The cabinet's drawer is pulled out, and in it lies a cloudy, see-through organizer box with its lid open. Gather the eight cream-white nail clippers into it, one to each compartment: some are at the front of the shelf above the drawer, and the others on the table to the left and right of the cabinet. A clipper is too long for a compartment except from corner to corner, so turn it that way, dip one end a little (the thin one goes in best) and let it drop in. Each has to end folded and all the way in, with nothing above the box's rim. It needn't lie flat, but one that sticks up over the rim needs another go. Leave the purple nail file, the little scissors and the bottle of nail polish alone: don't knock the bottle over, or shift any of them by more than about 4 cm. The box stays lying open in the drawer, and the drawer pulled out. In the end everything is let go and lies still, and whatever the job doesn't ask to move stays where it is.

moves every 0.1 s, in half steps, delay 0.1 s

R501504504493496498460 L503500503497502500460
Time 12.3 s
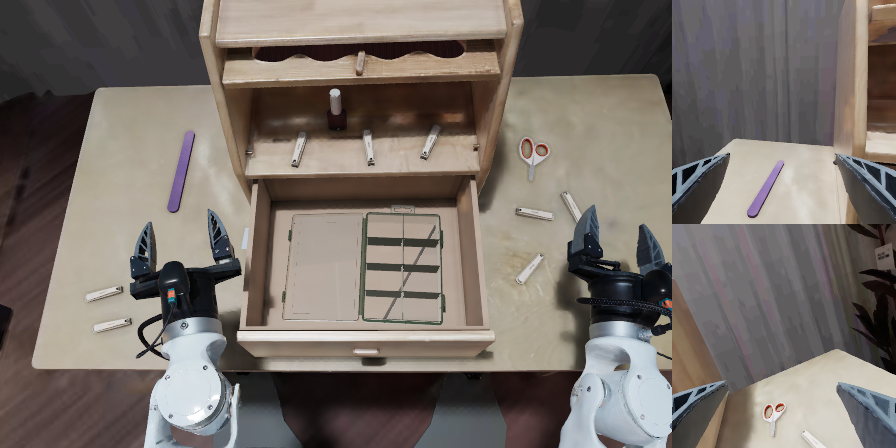C567 R594671323520505598592532480082e554668186 L437664324477510597597504523083e446666183

R502510509489494496460 L507500505497504500460
R506512516481490493463 L508494509497506500461
R506520519472486492482 L510496512494508500480
R508516522472484490494 L514492517493510501492
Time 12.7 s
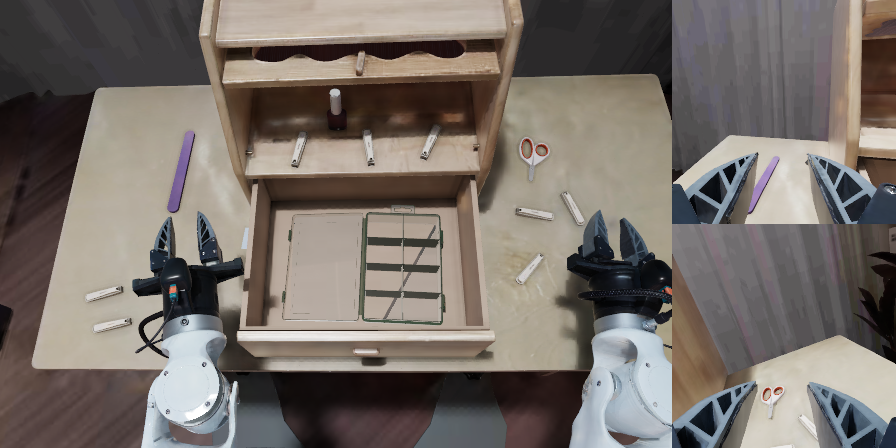C567 R594675326512520597595526483031e561667189 L439665326481514597598504518032e445667185

R510516523471484488500 L519492518492512499500
R508518525470484489500 L521490519490514498500
R507516526471484491500 L521490519489514499500
R505516524471482491500 L524488519490514501500
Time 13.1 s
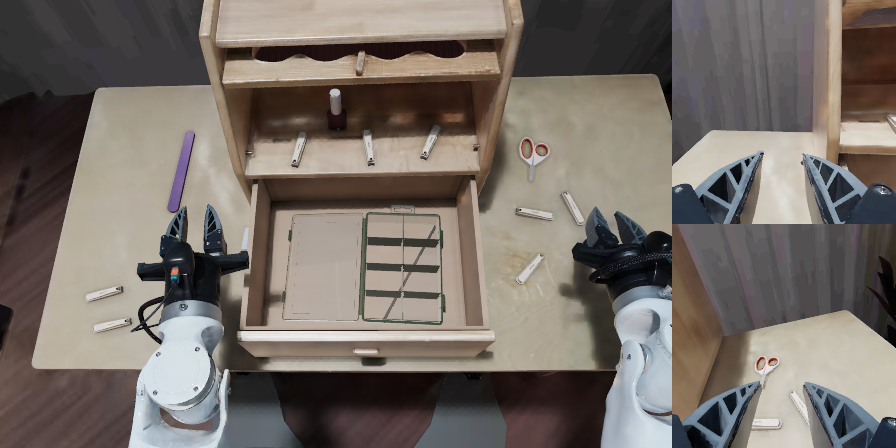C567 R596681331502544590598515490030e575665198 L444665330493524597600505507031e442669191

R504516526471482491500 L527488519492514499500
R505518524471482491500 L529488518490514498500
R503518524471482491500e573460556 L531488518490516498500
R505518524470484489500e574452558 L534486518492516499500
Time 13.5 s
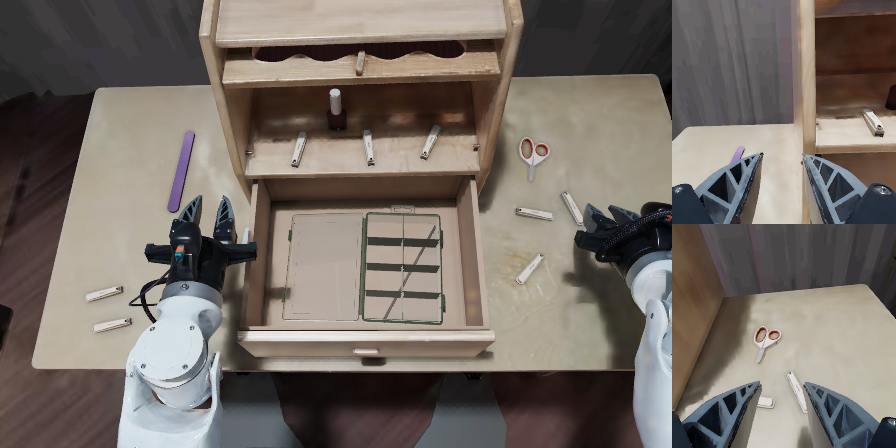C567 R596685335494563577600508501030e588658210 L451664333504531595600504495031e439671199

R507520523468484488500 L534488515490514501500
R507518523470482489500 L542492514487514500500
R505518524471482491500 L543492516487514500500
R516522521468484485500 L547490518489514499500
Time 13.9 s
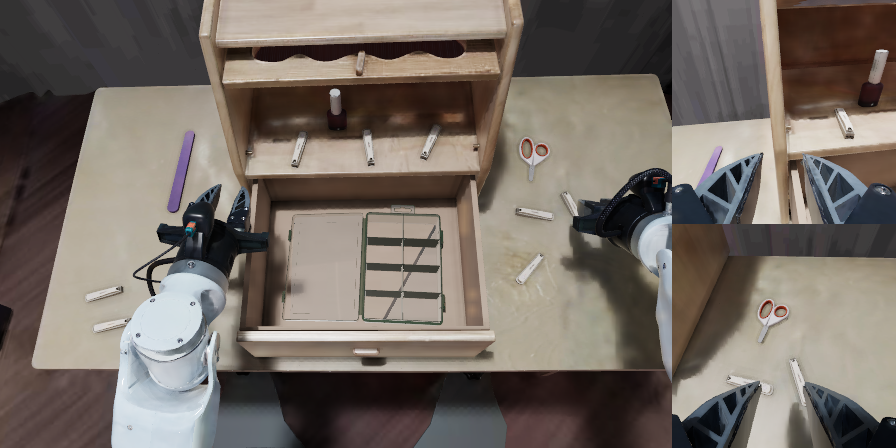C567 R596690339490579560599504512030e602644223 L459662336513540591599503485031e435671209

R514524519467484486500e554390583 L547492518487514500500
R516522521468484488500 L548494519487514500500
R517522522470482486500 L544494520486514502500
R514520522471484488500 L541500523484514506500e386446601
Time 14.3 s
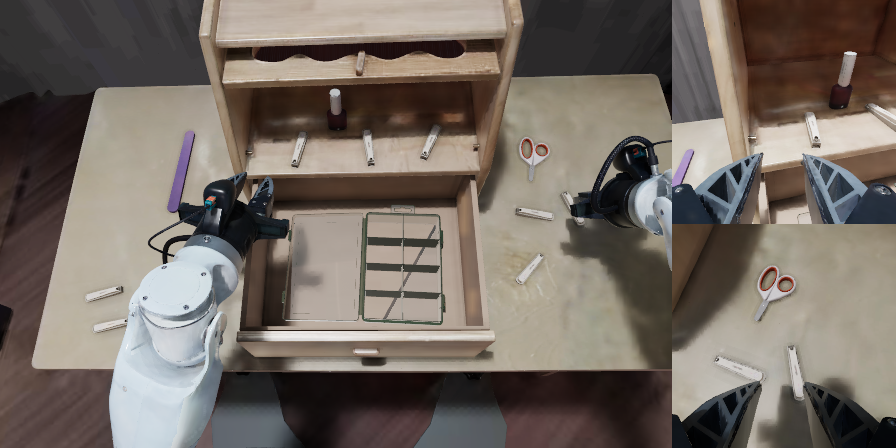C567 R597696343489591539597501524030e607627240 L468661339522548585597499476031e425668223

R517514520477488488500 L535502525487512506500e424452590
R513512518481490490500 L524498524491510505500
R509512513483492493500 L517500520494508502500
R505510512488494495500 L509502519497504503500
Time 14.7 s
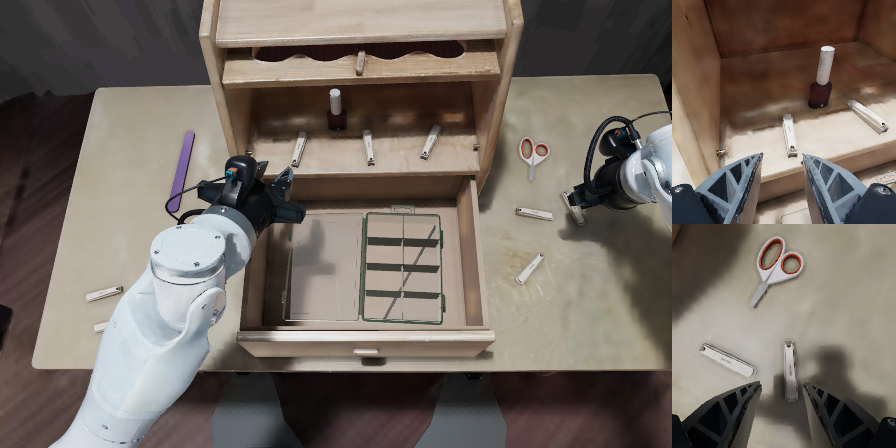C567 R599699345491596526595500531030e604619252 L473661344526553581595500470031e414661235

R506510510490496495500 L507506515494504502500e477476531
R505510509492496497500 L506504513494504502500e471472531
R504508507492496497500 L503500516497504503500
R504508507492496497500e473480534 L506502513
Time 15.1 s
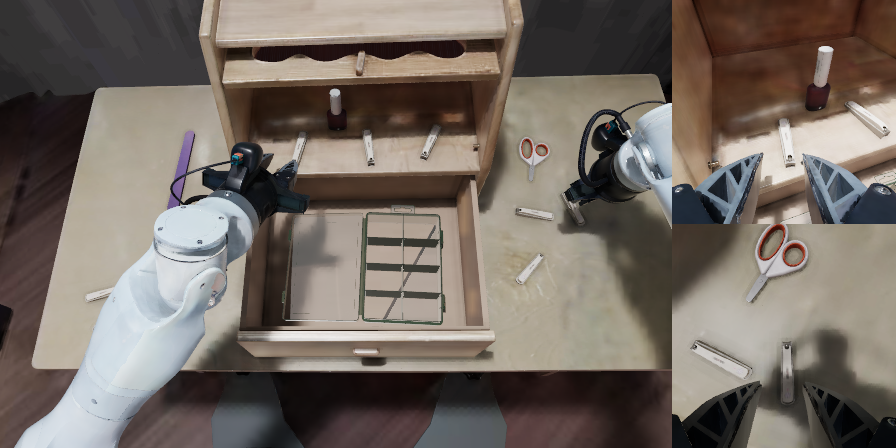C567 R599701347493598519594500534030e599617259 L474661346528556578594500467031e411657240

R501508507493496498500e477480531 L504502510496502501500
R508502503496498495500 L504502505e479478516
R506500500 Le477480510
hold
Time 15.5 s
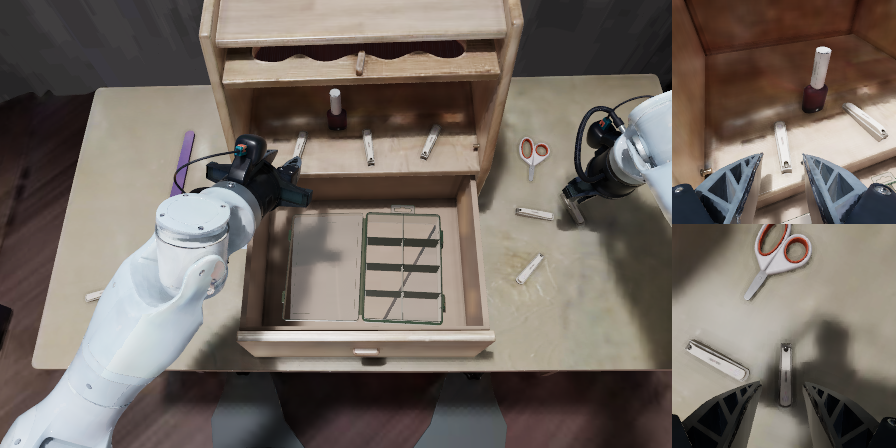C567 R599702348494598516593500536030e596615263 L475661348528558577594500466031e410655243

hold
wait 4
L504512507498494501493
L509522516494488502493
L516534521489484502500e537504531
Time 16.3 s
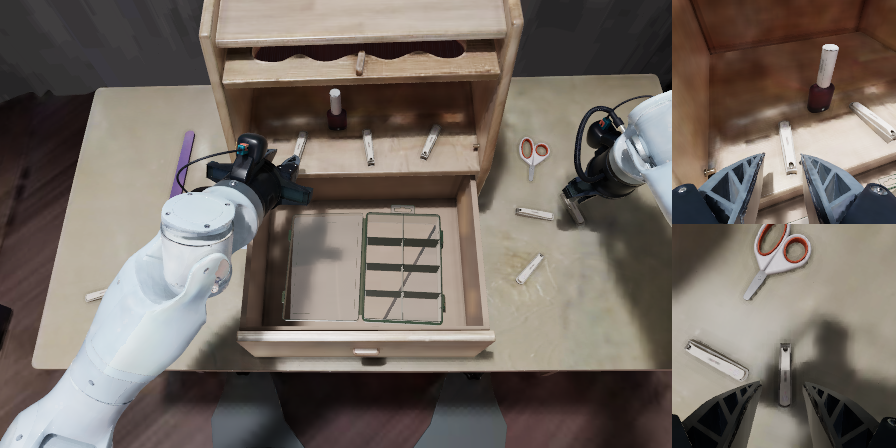C567 R599702348494598516593500536030e596615263 L475664349524559577596500470025e412655245

L514538528487478503500e540498540
L509534526493486504500
L511532519
L502526514
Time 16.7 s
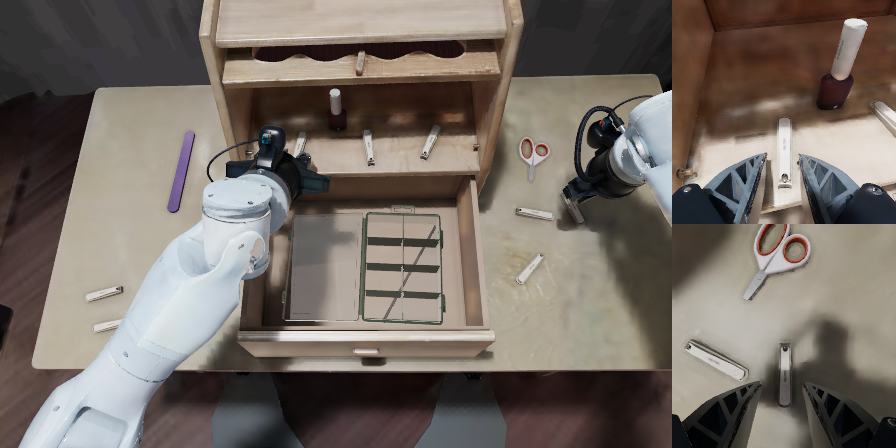C567 R599702348494598516593500536030e596615263 L478671354515564575598500480025e418655251

L501520510e478476517
L500510506500498500475e476476515
L497504503500498503475
L502504499498500501488
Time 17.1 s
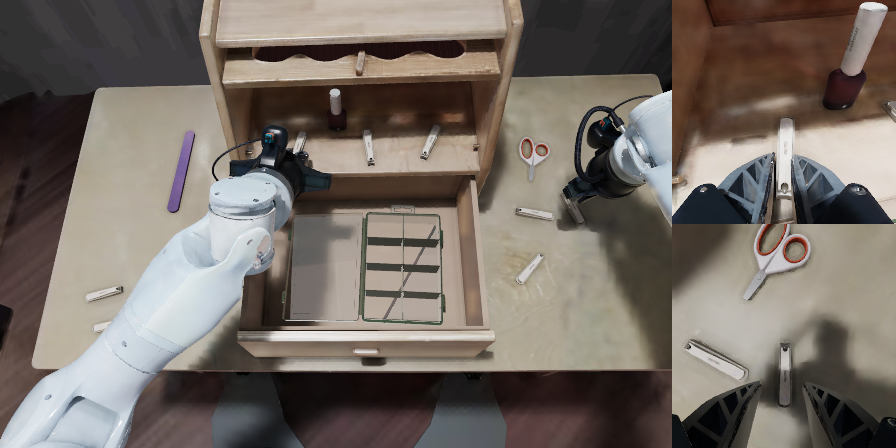C567 R599702348494598516593500536030e596615263 L478673356514564576598500481013e415653253

L502504499499502498488
L502504499499502498488
L502486487498502501490
L506466479496506501490
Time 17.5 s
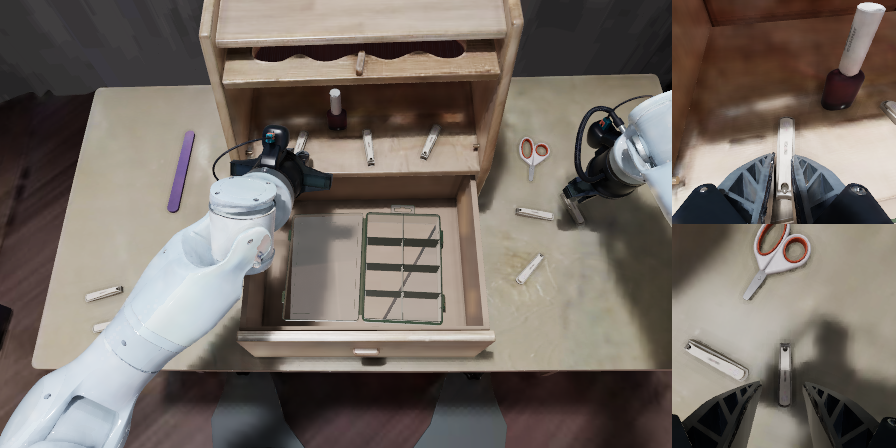C567 R599702348494598516593500536030e596615263 L478672354515565574598501479013e414651253

L524460463493514501490e481478511
L533462453493520501490e473470515
L532468451494520502490
L540480452491522502490
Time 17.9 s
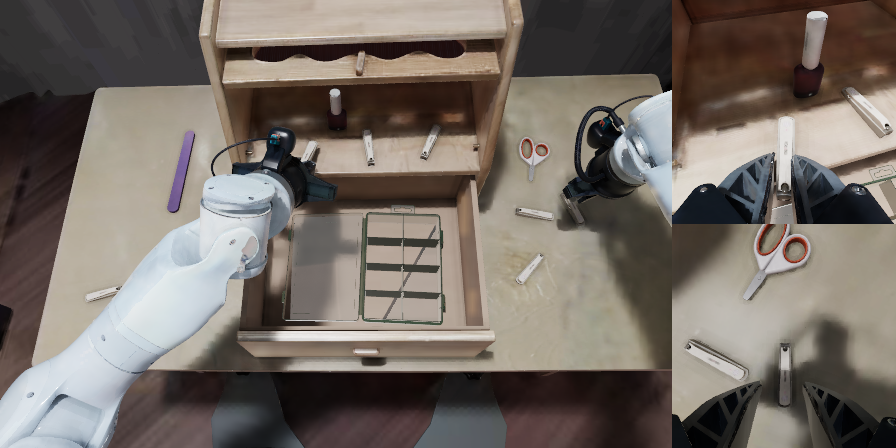C567 R599702348494598516593500536030e596615263 L484667344523571566594500467013e412647256

L549486450490526504490e486470520
L541488462493520501490e478460524
L539496466493520504490
L551508458487524503490
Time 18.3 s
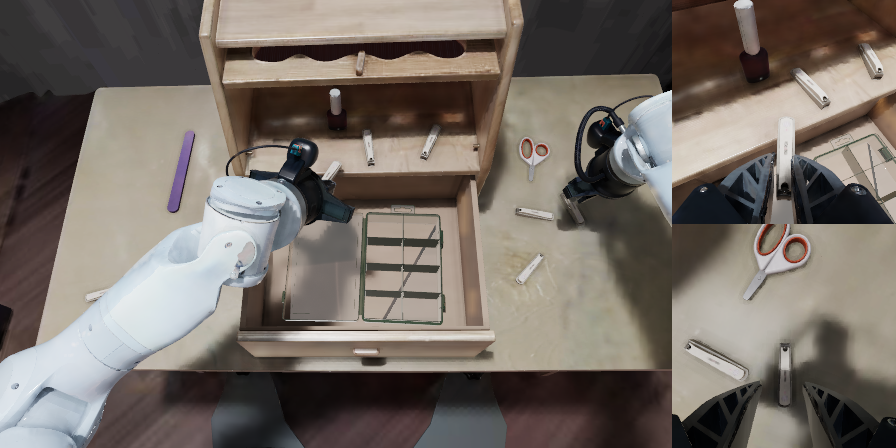C567 R599702348494598516593500536030e596615263 L493666335532577556588499452013e410643259

L543506468490520501490
L540514476491518502490e497466527
L550526472487524503490e500454537
L538522480490518504490
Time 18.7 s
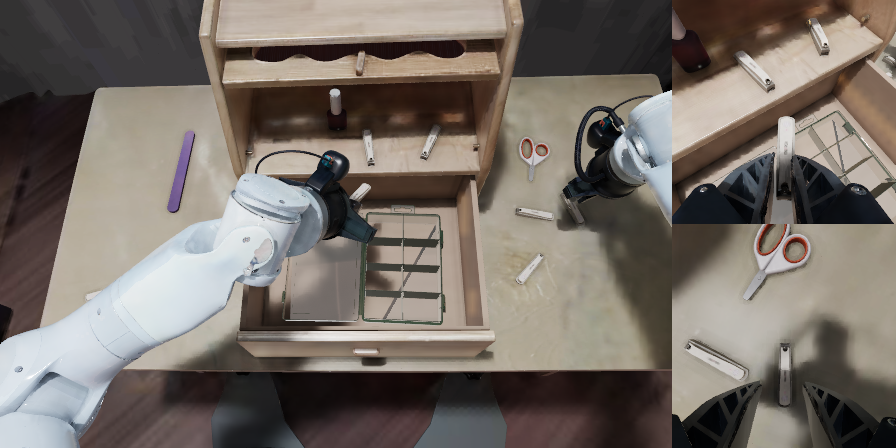C567 R599702348494598516593500536030e596615263 L503670329538581544580495440013e412638264

L535528486491516505490
L548538482485522505490e519460537
L542536487488520505490e516456537
L537538497491516505490
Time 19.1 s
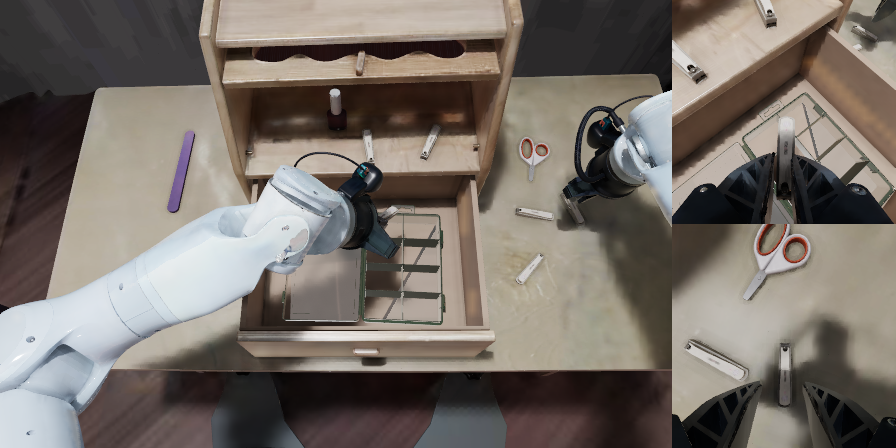C567 R599702348494598516593500536030e596615263 L512678326541586531571492430013e416632271

L543544492488518505490
L539542493488518505490e533466532
L520524501494510502490e518466524
L517518501497508503490
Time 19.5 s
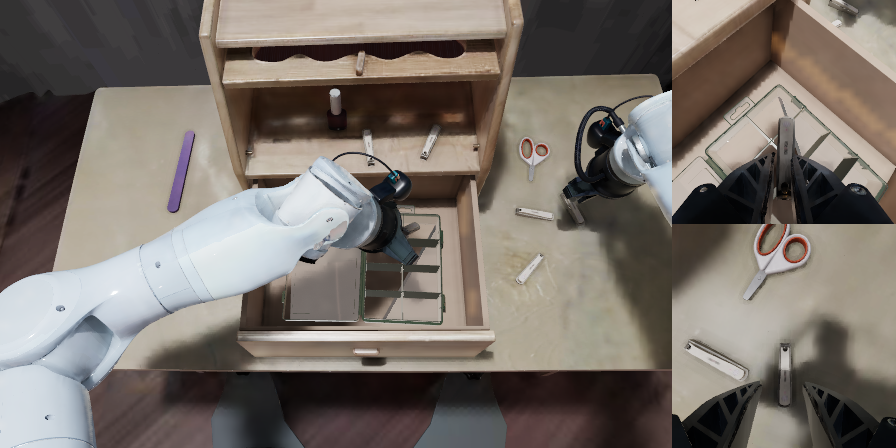C567 R599702348494598516593500536030e596615263 L518685324541589521563489423013e422627276

L521520497494510502490
L523520493493508501490
L514516498496506501490e516466518
L513512497496506501490e513456521
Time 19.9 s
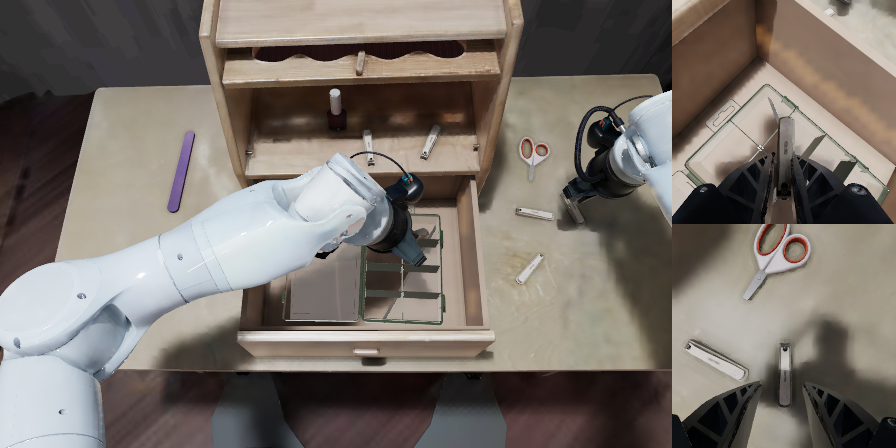C567 R599702348494598516593500536030e596615263 L523689323542590515559486420013e426624279

L507506502500506503490
L510508499498504501490
L513508497497504500490
L511508498497506500490e517464514
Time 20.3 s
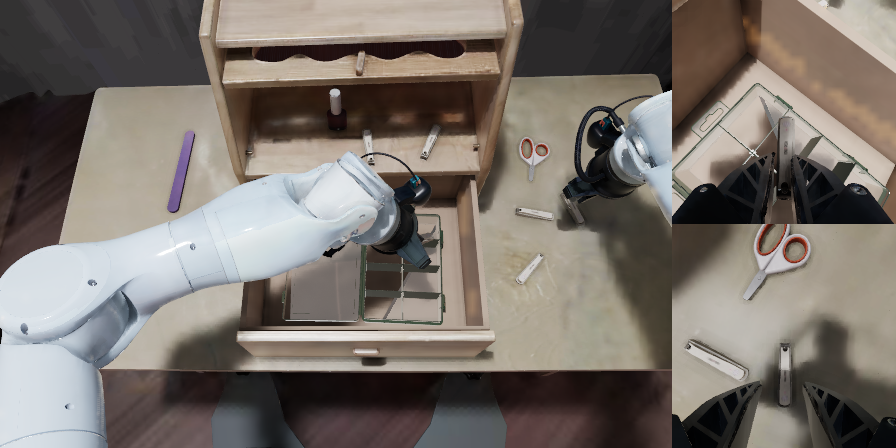C567 R599702348494598516593500536030e596615263 L525692322542590512556485419013e428619281

L509506498e514454517
L500500506
hold
L502498499
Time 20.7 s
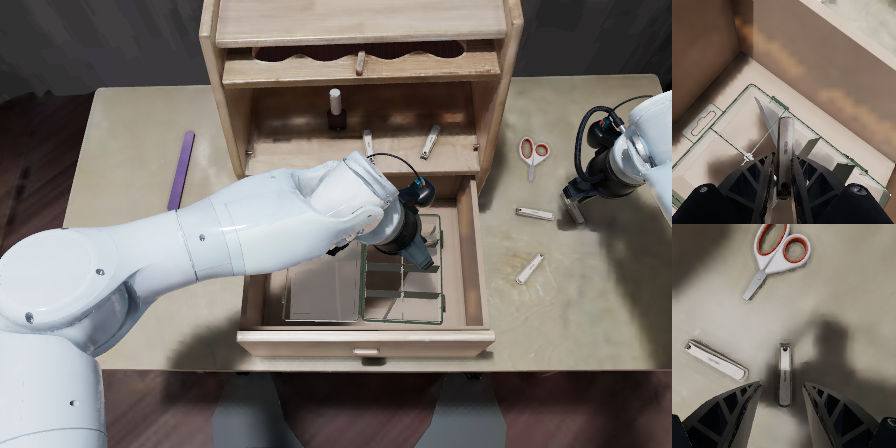C567 R599702348494598516593500536030e595615263 L525692323541591511555485418013e430615282

L504496499
L504496499
L503496497
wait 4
R501508502500500500494 L500512497
R501516504500500500494 L502526496500498500490
R500532503 L501542492
R498542501 L500546494e515494505
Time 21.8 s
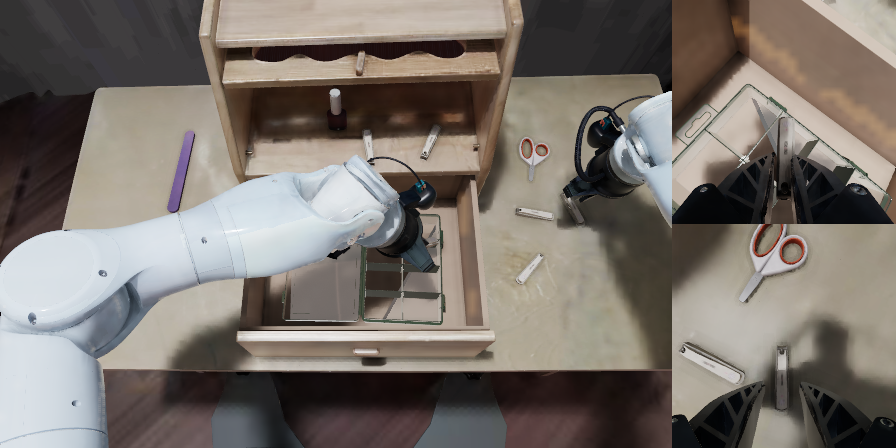C567 R600706349494598517593500536025e593616264 L526697322542590511556484418013e431615283

R502532499 L497532497e515480508
R500526500 L494524505
R500524500 L497524505
R499524498 L498526501
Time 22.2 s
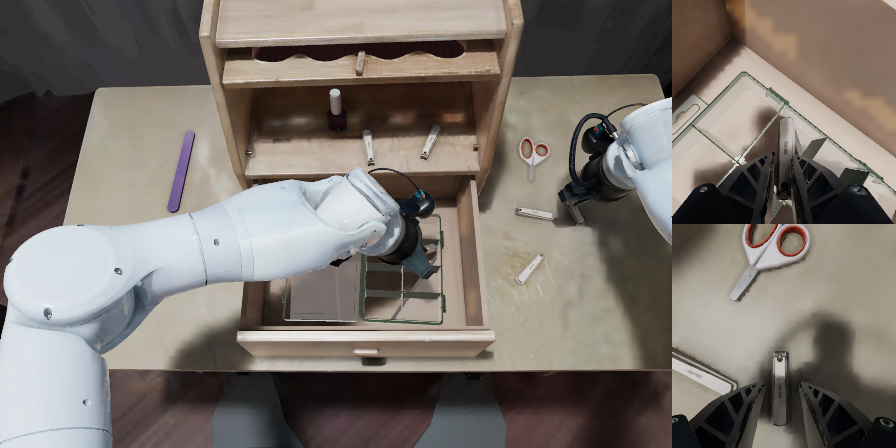C567 R600710349494598517593500535025e590619266 L526702322542590512556485418013e433615283

R499516498 L498520501
R499516498 L500514503e512488505
R499518498 L500510506e515484505
R497518497 L496506511
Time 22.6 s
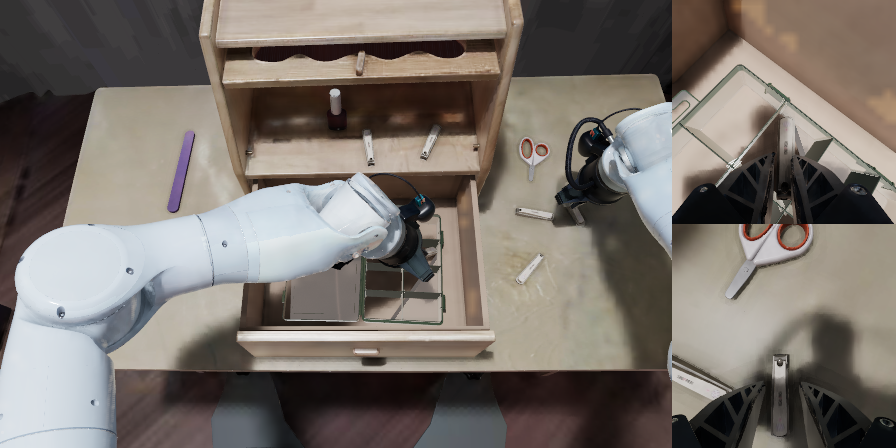C567 R600713350494598517594500535025e588620267 L527704322542590511555484418013e434615283

R499516498 L501504507
R499514498 L507504502
R499510498499498498475e494496505 L506504500498498501514
R497506497500498500475e498494504 L500502500498498501505
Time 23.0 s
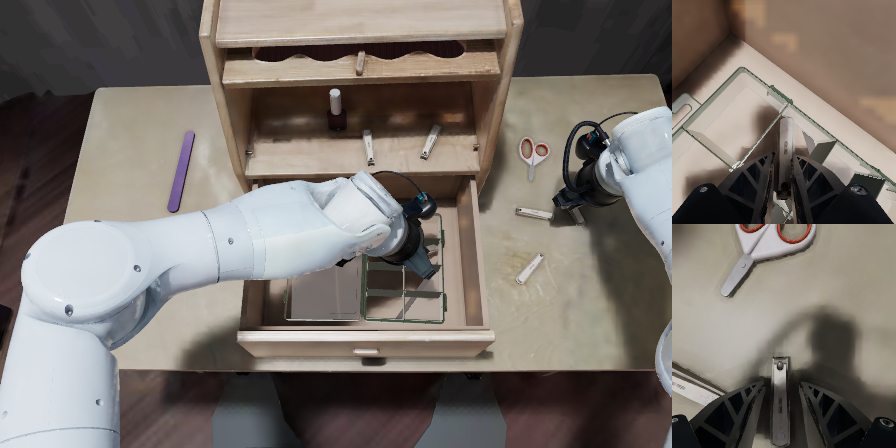C567 R599715349493598516593501536012e587621268 L528704323541590511556485419017e436614284

R504500499500498497489
R502500499500500500489
R500500500500500500489
hold
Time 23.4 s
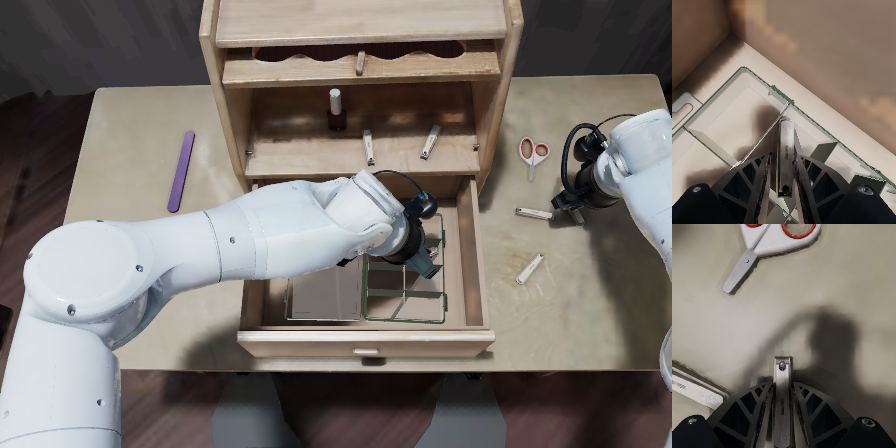C567 R600715349494598516593500536012e589619267 L527704323541591511556484419018e434613284

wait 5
R498484501 L494482500
R497468500 L490464498
R485446495503494503490 L470436496503504500522
R467434489504490505490 L452420491503506503522
R453430485505490506490 L431422488504504502513
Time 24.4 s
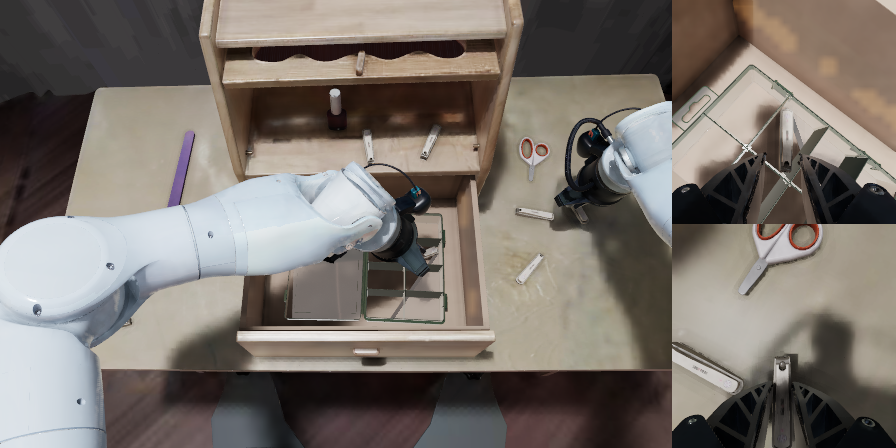C567 R597706347493598516592500539012e594615264 L520694322539591511556486418037e428608283

R442434482505488509490 L423430482504506502500e424434476
R446446481504490507490 L425452483503506503500e435440474
R454456484504492505490 L436464484504506502500
R457460484504492505490e518470481 L436472484
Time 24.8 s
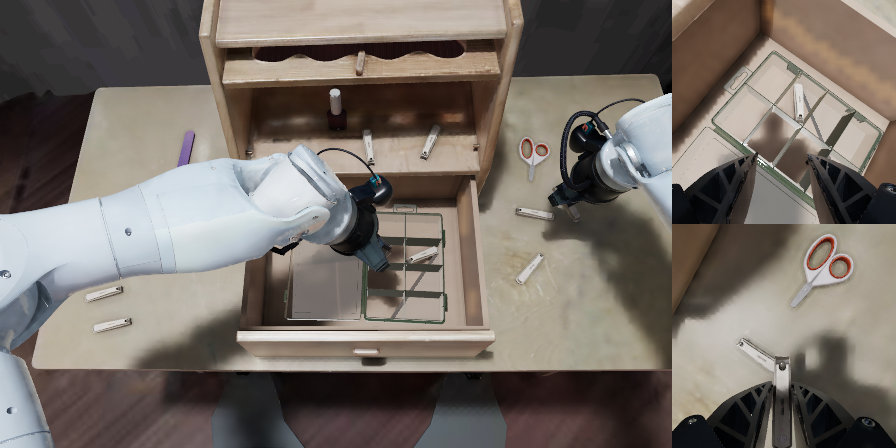C567 R587696343488598518589503545012e602610257 L505682319539591512553488416039e415597278

R474474491503494503490e511470491 L462482490
R479476491503494500490 L462486490501504502500e480464483
R468472485503494503490 L444484485501506504500e468458472
R456466483504492505490 L430476492504504505500
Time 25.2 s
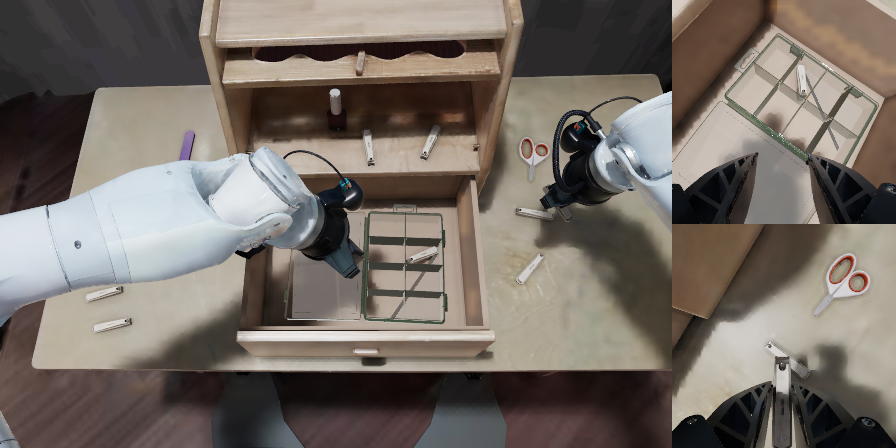C567 R580689340484597519587504549012e605605254 L493678317538592512551490415039e406592272

R472476492 L461486492
R471476491503494503490e503476497 L460492490
R463472487501494504490e505470496 L442490484501504504500e467472465
R457468484503492503490 L429488488501504504500e463468458
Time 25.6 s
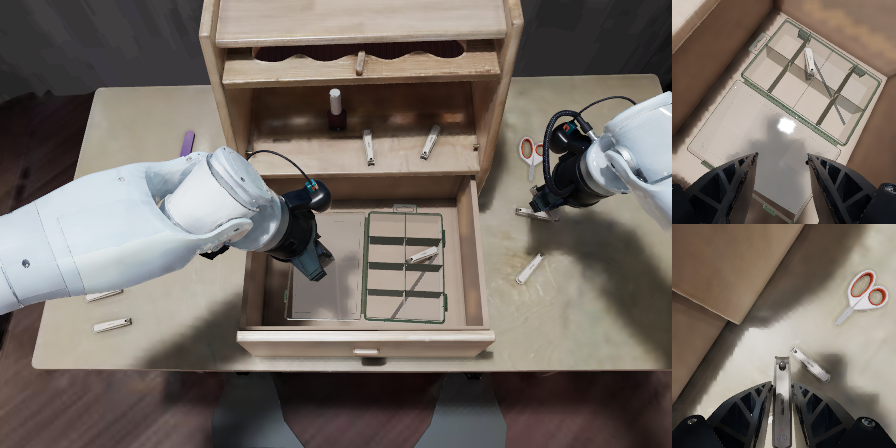C567 R573684338481596520585506553012e606602252 L482675315537592511550491414039e399588266

R475480490 L459490493
R472480490501494502490 L457496493501502502500
R461474489503494503490e502476496 L443494486503504503500
R453472485504492505490 L430494486501502504500e468484454
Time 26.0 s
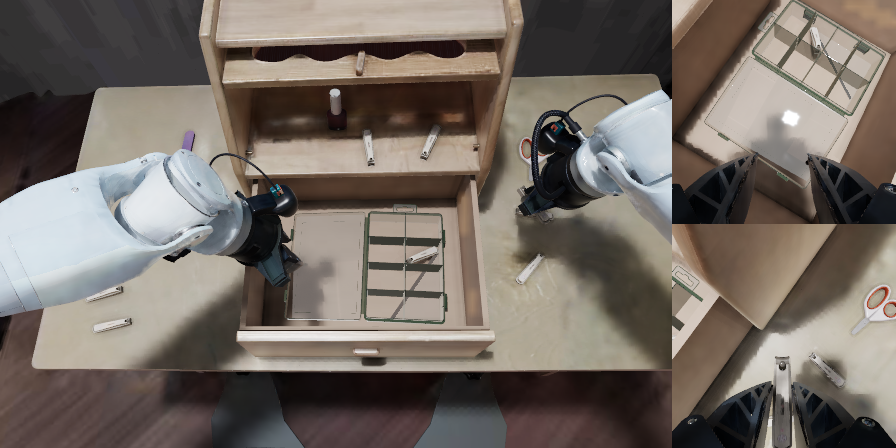C567 R565679335478595521582507557012e607600251 L471674313535593512548493413039e393585259

R475482490503494503490 L460496490e488480476
R472484490503494503490 L459500493501502504500
R458480488504492505490e499476498 L441504487501504504500
R446474486504490505490e497470503 L429506485501504504500
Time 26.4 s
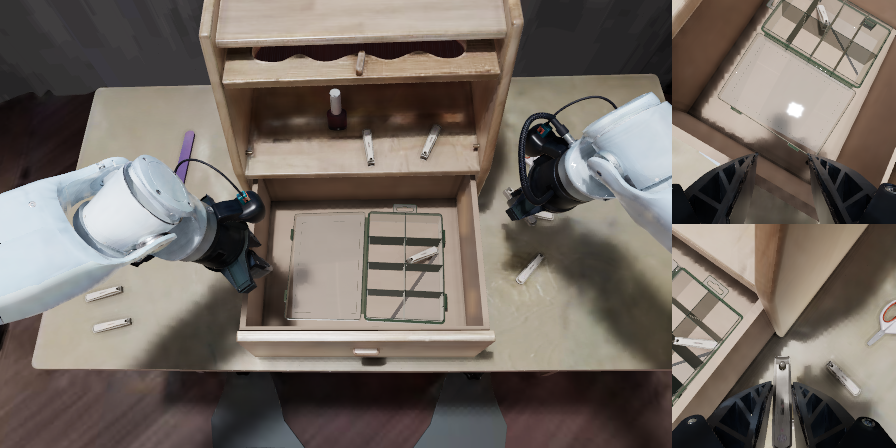C567 R559676333474594522580508560012e608597250 L461674311533594512547494412039e389584253

R474484491503494500490 L460502490
R468488491503494503490 L462506490500502503500
R457488490504492505490 L444510487500506506500e486494472
R445482489505490506490e494476505 L430514486498504507500e484496466
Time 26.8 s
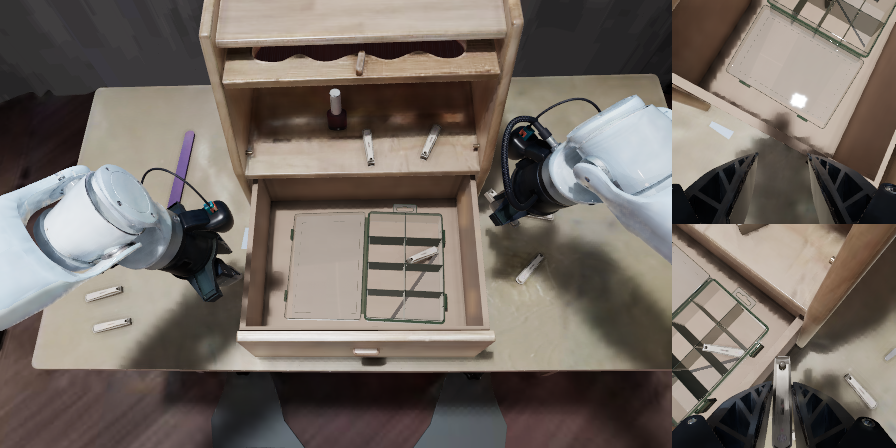C567 R550673331470593523576508565012e607593251 L449676308530595510544496410039e385585245

R465486493504494505490e492470507 L456508495
R469494495504492502490 L459514496501502504500
R455498494504490505490 L444520490501504507500
R441498487504488507490 L432524485498502507500
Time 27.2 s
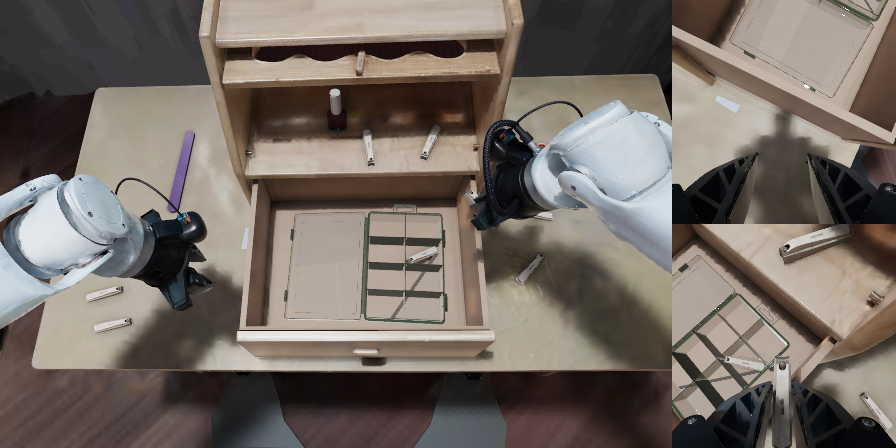C567 R543672330467591524572508569012e606590252 L440679306526596510543497410039e383585241

R464500492503494503490 L459512493
R465508493504494505490e489486512 L461516494500502506500
R452512497505490506490e486488515 L445526492498506510500
R450518491504488505490 L434532488495504510500
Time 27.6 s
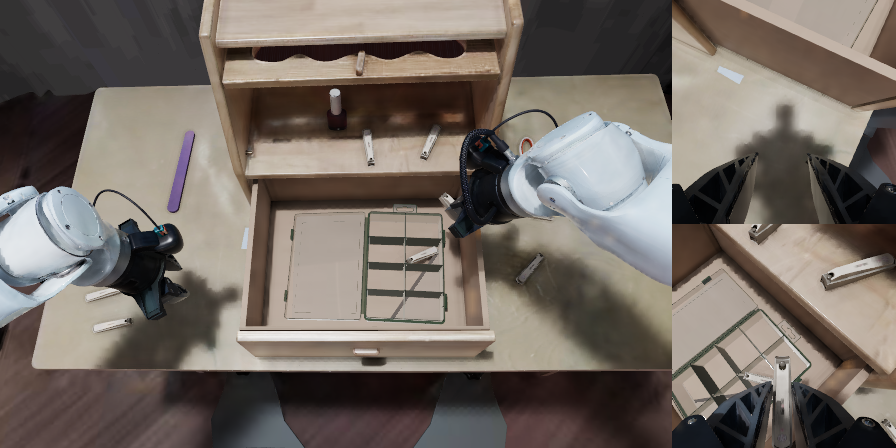C567 R534673329462589525568509573012e604590254 L429683304522597508540498408039e381587237

R466512495504494505490 L461518494
R469518495502494506490 L461520494500502506500
R458526497504492507490 L445530492498506510500
R452534494505490506490 L436538487496504511500
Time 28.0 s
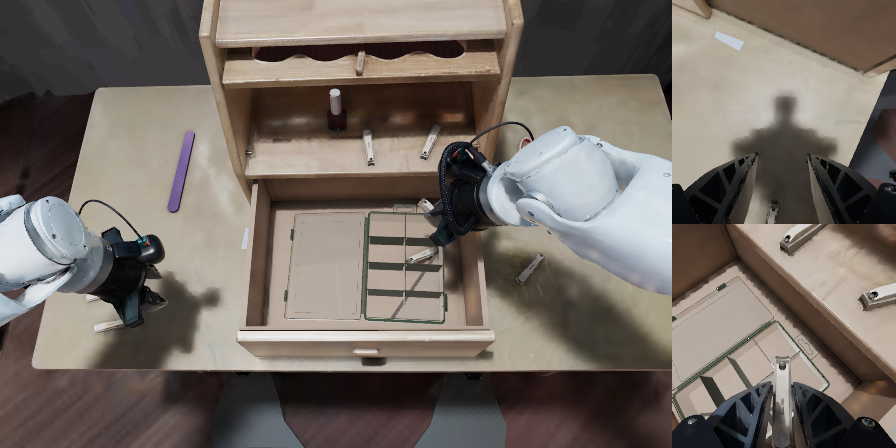C567 R527676328457586526563509577012e602591256 L419688303517598506538499407039e380588236

R472522495503494503490 L461522492498502507500
R474524494501494504490 L461524489498504507500
R465534496505492506490 L445532489496506511500
R462540490502492506490 L441536487494504511500
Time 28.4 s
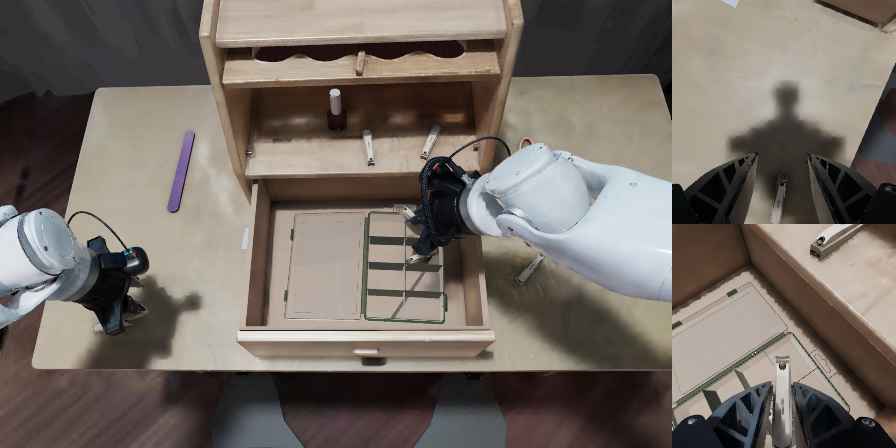C567 R519682328452583527558508581012e600594260 L408695301509599503535500406039e380588236

R478530493500494503490 L461524492497504508500
R483524496501496502490 L467518492498502507500e496510495
R482524497503496503490 L467518492498504507500e496510495
R482524494 L471516494498502504500
